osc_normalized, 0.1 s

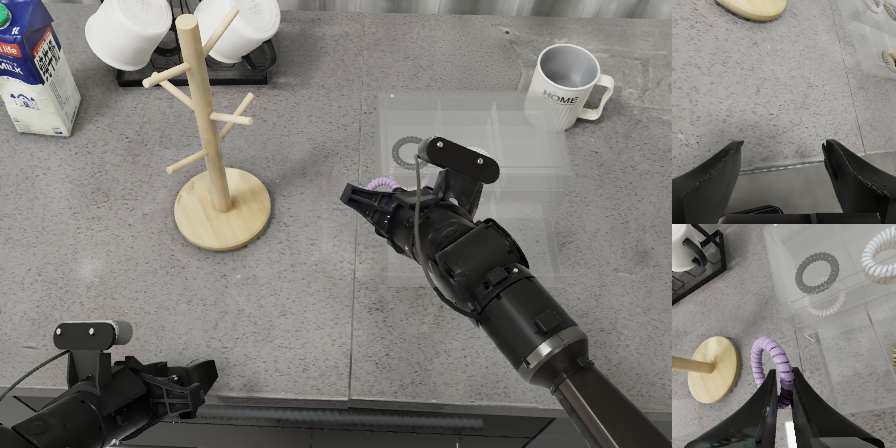R 390 -81 144, 67 26 -70, -13 -88 -46, 10. L 217 141 71, 61 -44 -66, -10 -87 48, 55. Camera -7 -33 793, 50 2 -87, 4 -100 0

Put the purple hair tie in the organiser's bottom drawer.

[0.007, -0.054, -0.029, 0.071, 0.100, -0.127, 0.93, 0.000, 0.000, 0.000, 0.000, 0.000, 0.000, -0.14]
